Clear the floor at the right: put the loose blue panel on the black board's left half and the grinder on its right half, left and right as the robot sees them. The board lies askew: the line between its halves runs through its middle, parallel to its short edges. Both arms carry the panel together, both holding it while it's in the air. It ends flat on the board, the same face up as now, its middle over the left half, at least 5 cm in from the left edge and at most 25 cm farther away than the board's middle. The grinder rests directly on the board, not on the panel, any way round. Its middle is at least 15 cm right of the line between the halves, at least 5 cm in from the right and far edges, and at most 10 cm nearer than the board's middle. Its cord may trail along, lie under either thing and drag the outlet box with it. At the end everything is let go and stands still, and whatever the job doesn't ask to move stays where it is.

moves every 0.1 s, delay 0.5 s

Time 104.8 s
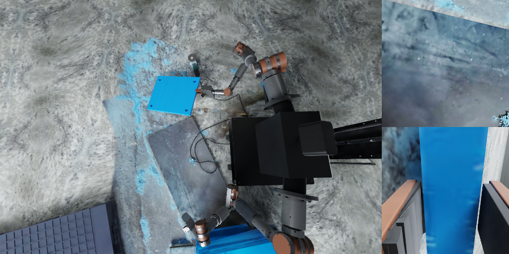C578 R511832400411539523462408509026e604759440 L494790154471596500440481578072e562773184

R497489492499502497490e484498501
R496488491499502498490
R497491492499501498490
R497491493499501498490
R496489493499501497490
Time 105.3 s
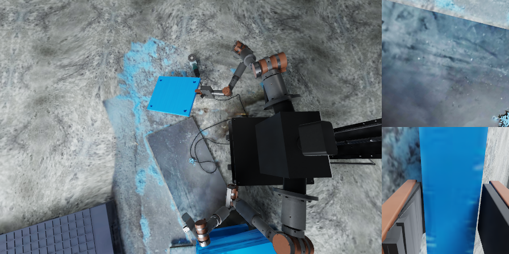C578 R510826396414544525457410512026e600758440 L494790154471596500440481578072e562773184

R496489492499501497490e483498499
R495488492500501497490e481499498
R495490492499501498490
R496492492499501498490
R497491491500501498490
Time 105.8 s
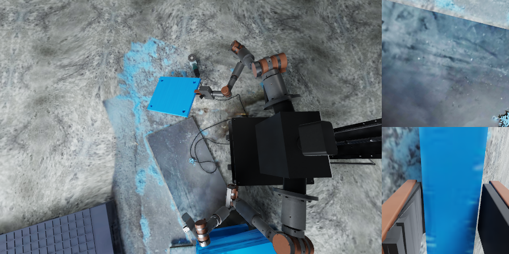C578 R508821392417549528453413515026e594758440 L494790154471596500440481578072e562773184

R494487489499501498490
R494489488499502498490e459488493
R493491492
R497495492500500499490
R500496491500501498490
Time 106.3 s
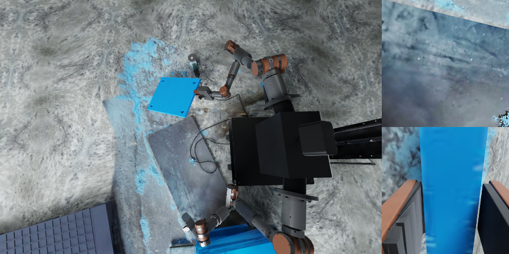C578 R507816389421553530450415518026e584756439 L494790154471596500440481578072e562773184

R499495490
R499496490500501499490
R499497491
R499497492500501499490
R500498495
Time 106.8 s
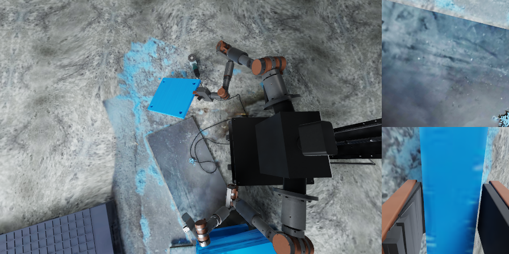C578 R506812385424556532448417522026e569753436 L494790154471596500440481578072e562773184

R500499494e489498495
R500499494e487498494
R499498494500500500490
R500499495
R500499495501501499490
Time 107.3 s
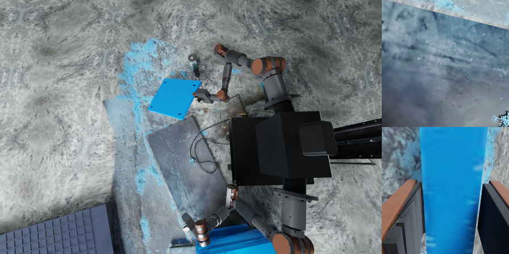C578 R506810381426557534448418524026e565755432 L494790154471596500440481578072e562773184

R500499495e489498493
R500499495e487495495
R499498496
R499499496
R500500497500500499490
